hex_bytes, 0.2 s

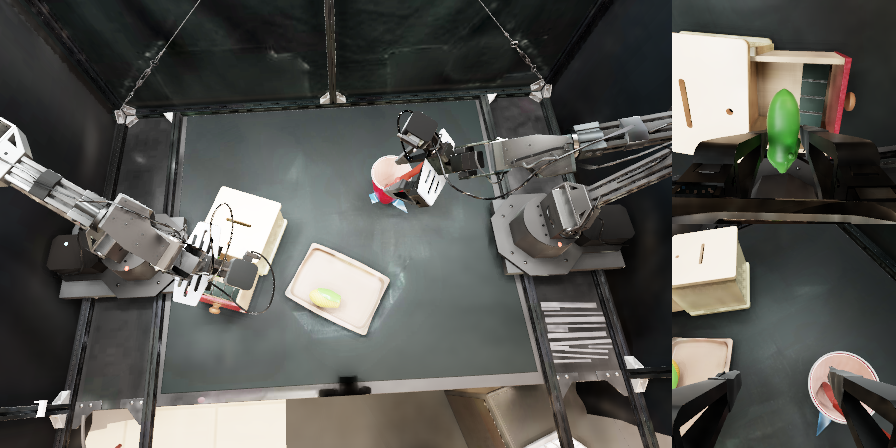R 102 704 380, -68 70 23, 40 8 91, 67. L -271 784 216, 1 99 15, -23 15 -96, 27. Camera 926, -2 93 37, 100 2 0

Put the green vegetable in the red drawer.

8008008008008008000007FE827802808802805DA7
